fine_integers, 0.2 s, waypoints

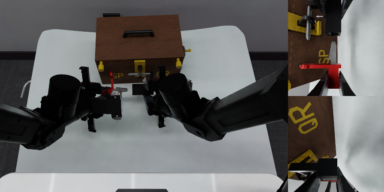R 316 -17 70, 64 49 -59, -69 2 -72, 26. L 314 94 72, 62 -49 -61, -71 -1 -71, 16. Camera 5 2 691, 43 -2 -90, -5 -100 0
31637,-1687,6956,-17157,14014,-2505,2574,31435,9359,7201,-16733,20729,-12742,1594

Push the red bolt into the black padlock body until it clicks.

31696,-1755,7035,-17140,14000,-2484,1374,31758,7742,7201,-15950,20890,-12905,4
